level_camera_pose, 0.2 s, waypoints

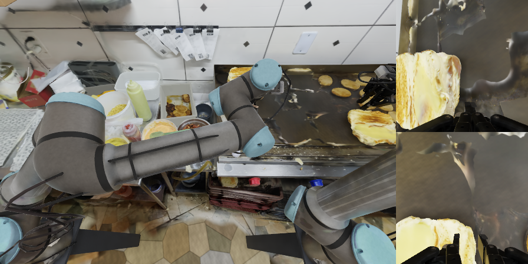R 710 512 485, -7 100 3, 11 -3 99, 30. L 225 506 517, 17 81 55, -1 56 -83, 0. Camera 594, 0 83 55, 100 0 0
R677628371493600503511497599030 L556627379517581555499556417000

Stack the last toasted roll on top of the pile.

R704630357492600502510499600030 L566633367517581556498557418000
